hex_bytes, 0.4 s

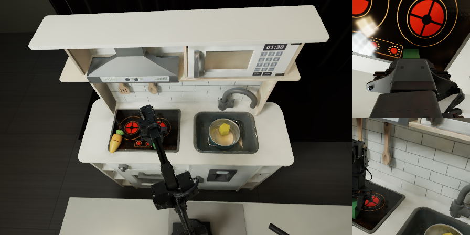R -122 699 312, 4 98 -18, 97 1 26, 26. Camera 797, -6 86 50, 100 7 0

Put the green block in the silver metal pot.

79B8186A3801806800FFF
